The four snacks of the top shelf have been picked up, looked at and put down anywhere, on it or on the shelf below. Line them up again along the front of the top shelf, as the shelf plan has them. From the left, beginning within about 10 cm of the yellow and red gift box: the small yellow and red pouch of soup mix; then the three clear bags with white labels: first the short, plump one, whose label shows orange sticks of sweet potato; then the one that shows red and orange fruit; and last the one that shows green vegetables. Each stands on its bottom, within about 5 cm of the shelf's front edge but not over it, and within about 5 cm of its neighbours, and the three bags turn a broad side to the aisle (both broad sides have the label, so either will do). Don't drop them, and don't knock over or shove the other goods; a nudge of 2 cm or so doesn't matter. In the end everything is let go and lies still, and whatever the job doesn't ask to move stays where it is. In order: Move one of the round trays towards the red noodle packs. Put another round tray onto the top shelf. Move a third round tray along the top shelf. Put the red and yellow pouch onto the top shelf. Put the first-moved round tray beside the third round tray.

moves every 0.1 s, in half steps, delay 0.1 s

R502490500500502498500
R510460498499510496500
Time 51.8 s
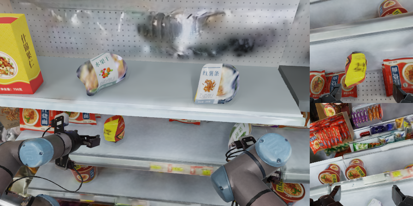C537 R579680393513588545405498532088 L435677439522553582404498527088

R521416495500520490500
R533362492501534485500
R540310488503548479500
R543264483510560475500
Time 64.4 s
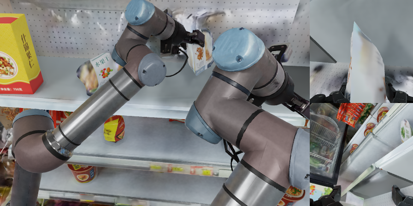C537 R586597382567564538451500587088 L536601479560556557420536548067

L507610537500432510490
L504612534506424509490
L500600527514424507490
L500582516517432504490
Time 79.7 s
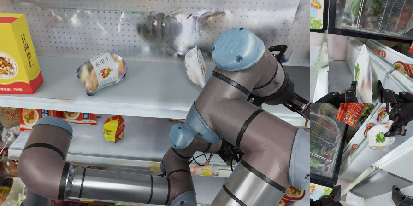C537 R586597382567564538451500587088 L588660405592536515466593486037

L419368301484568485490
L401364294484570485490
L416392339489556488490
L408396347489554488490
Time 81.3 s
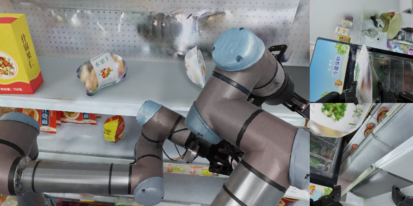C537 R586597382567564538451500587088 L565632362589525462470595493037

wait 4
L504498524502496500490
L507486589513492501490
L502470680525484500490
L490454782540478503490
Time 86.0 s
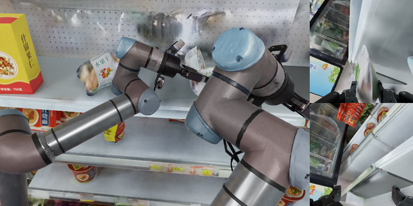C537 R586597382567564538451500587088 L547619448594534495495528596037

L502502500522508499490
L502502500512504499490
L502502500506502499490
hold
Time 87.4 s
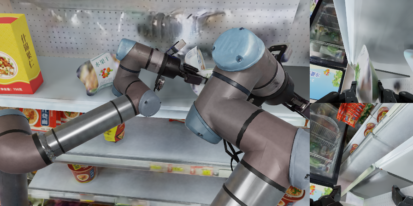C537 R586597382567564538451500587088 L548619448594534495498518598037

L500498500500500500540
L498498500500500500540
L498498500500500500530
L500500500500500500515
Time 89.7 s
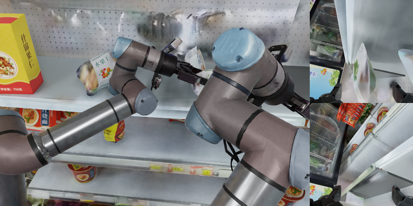C537 R586597382567564538451500587088 L540616451594535503490518598087

L287432564497434503500
L239430563496424501500
L303450543498444499500
L249448544498430499500
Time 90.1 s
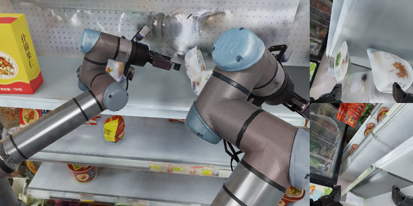C537 R586597382567564538451500587088 L512607459588536531461519590087

L204448536499420494500
L251460527499434496500
L222464518499428494500
L296478508499448494500
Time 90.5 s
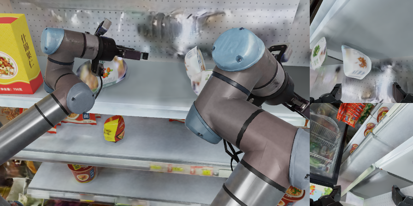C537 R586597382567564538451500587088 L481601463576535554437521575087

L280482502501446494500
L289486495501448494500
L318490495501454494500
L367494493501468496500
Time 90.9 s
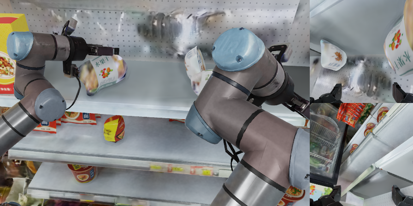C537 R586597382567564538451500587088 L455598464563533570422522559087

L417498495501480496500
L454500497500490498500
L477500499
L487500499
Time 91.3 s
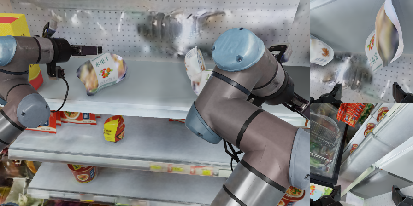C537 R586597382567564538451500587088 L446598463558532575418523553087

L494500499
hold
hold
hold
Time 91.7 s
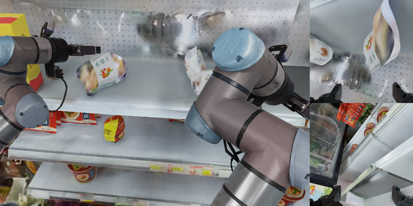C537 R586597382567564538451500587088 L445598463557533575418524552087

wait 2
L493542504491494498500
L473622507476482493500
L461662507469476491500
L462644505473480492500
L472602503480486494500
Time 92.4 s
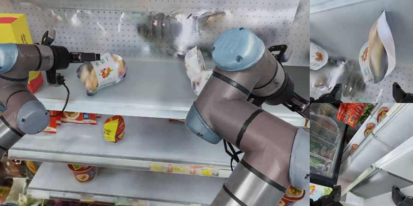C537 R586597382567564538451500587088 L442611464553538576415530544087

L484560502489492497500
L492530500496496499500
L496514501
L498506500
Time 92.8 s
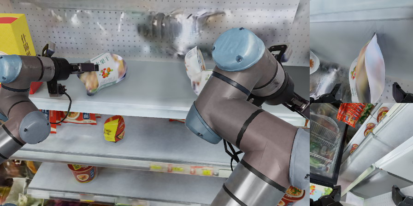C537 R586597382567564538451500587088 L440618464551541576414533540087

hold
hold
hold
hold
L502498500500500500460
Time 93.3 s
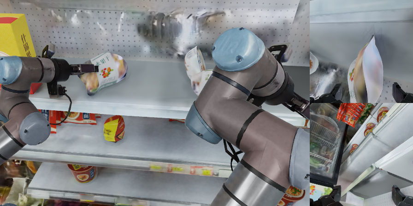C537 R586597382567564538451500587088 L440619464551541576414533540087

L502498500500500500460
L502498500500500500460
hold
L500500500500500500460
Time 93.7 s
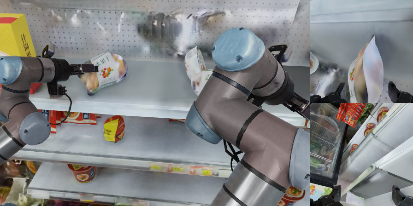C537 R586597382567564538451500587088 L440618464551541576414533540060

L500500500500500500460
L500500500500500500460
L500500500500500500460
L500500500500500500460
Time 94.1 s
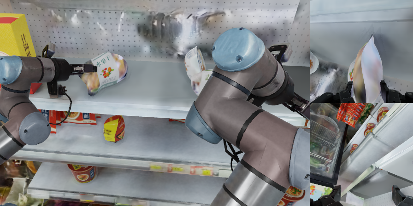C537 R586597382567564538451500587088 L440618464551541576414533540051

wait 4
L496492493
L491482488
L488478484
L488478486480484470490
L491484490459468440490
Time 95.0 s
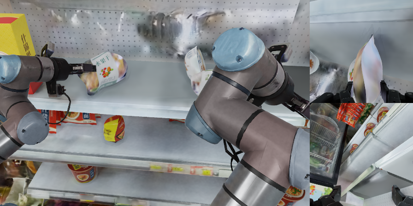C537 R586597382567564538451500587088 L439617463551541576414534539051

L494490493442452413490
L497494495429442394490
L497496497423438385490
L500498498420436380490
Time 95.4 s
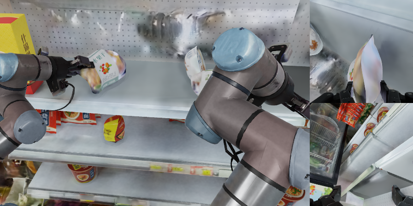C537 R586597382567564538451500587088 L439616462550541576429569510051

L500488498439450408490
L498478499458466436490
L498480500477480464490
L498486500489490482490
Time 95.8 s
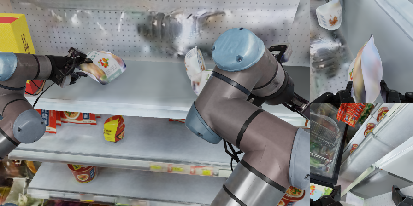C537 R586597382567564538451500587088 L439615462551541576459589479051

L498490500496496493490
L498494500
hold
hold
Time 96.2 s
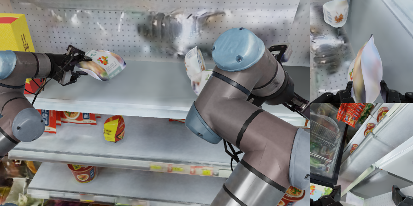C537 R586597382567564538451500587088 L439614462551541576463590476051

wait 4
L512500499498504500490
L540496495498518500490
L576490490497536503490
L607482482499552502490
L624476478500564502490
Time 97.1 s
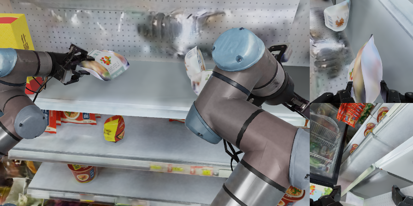C537 R586597382567564538451500587088 L444613461557542570460589479051

L622472477502564500490
L600474478502554500490
L566480484502538500490
L539486491502522500490
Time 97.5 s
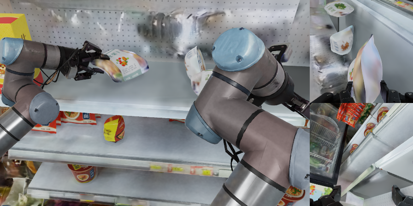C537 R586597382567564538451500587088 L458610458573542554456589490051

L519492495502512500490
L510496498500506500490
L504498499
hold
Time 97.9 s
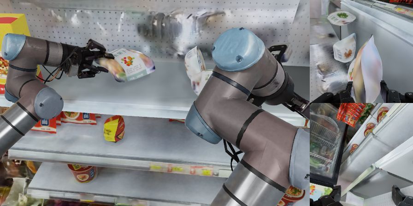C537 R586597382567564538451500587088 L460609458575542551456589492051

hold
hold
hold
hold
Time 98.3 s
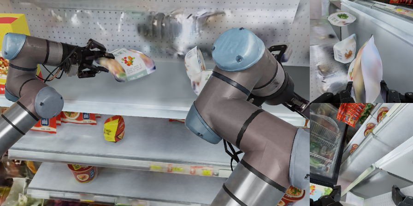C537 R586597382567564538451500587088 L460609458576542550456589492051

L512504499500506500490
L541508498500520500490
L577516496500538500490
L609518492501556498490
L623520491503568495490
L617518490502568493490
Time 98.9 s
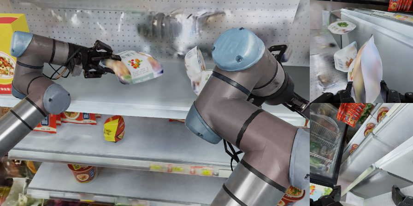C537 R586597382567564538451500587088 L470611457583542536455589500051

L593514492502558491490
L563510495502540493490
L536506497501524496490
L518502498501512498490
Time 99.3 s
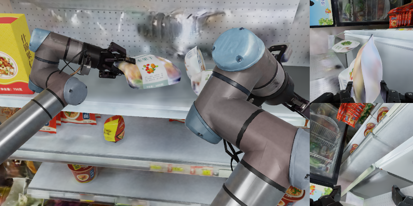C537 R586597382567564538451500587088 L481613456590539517459590510051

L508500500500506498490
hold
hold
hold
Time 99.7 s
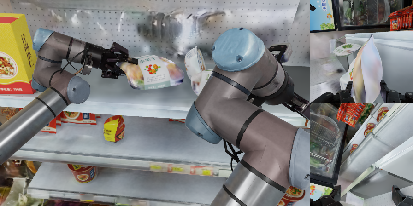C537 R586597382567564538451500587088 L482613456591539515460591511051

hold
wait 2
L500500498504500501490
L500502500511504502490
L502504500519508504490
